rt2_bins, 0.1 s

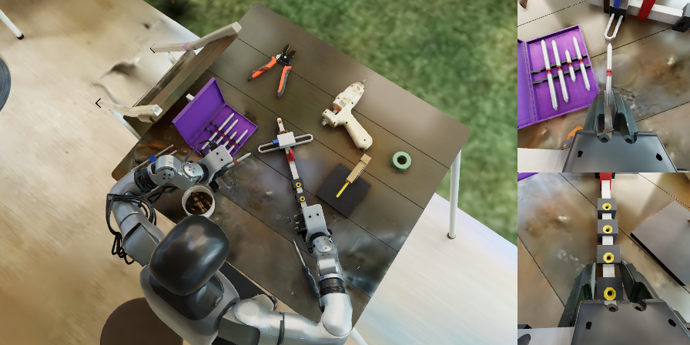R 319 -100 15, 43 56 -70, 78 -62 -2, 33. L 289 165 37, 61 -19 -77, -34 -94 -4, 7. Camera 51 -151 1237, 23 19 -96, 61 -79 -1

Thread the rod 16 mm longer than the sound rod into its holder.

0 128 128 128 128 128 128 157 126 119 127 122 130 122 255
